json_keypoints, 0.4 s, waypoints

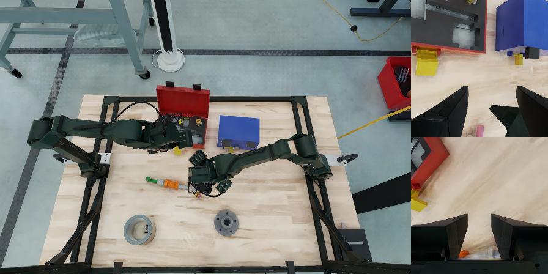R -4 1 60, 34 25 -91, -60 -69 -41, 29. L 65 96 176, 31 -52 -80, -6 -85 53, 42. Camera -304 10 1007, 43 -1 -90, 0 -100 1
{"right": {"points": [-44.5, -29.1, 169.5, 10.6, 17.5, 70.5, -19.0, -16.4, 50.3]}, "left": {"points": [27.2, 158.5, 271.3, 62.9, 70.2, 191.9, 66.4, 122.7, 159.3]}}

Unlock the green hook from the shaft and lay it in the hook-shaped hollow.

{"right": {"points": [-61.1, -3.8, 170.4, -34.7, 62.3, 70.6, -24.6, 15.5, 55.0]}, "left": {"points": [27.2, 158.5, 271.3, 62.9, 70.4, 191.8, 66.4, 122.5, 159.4]}}
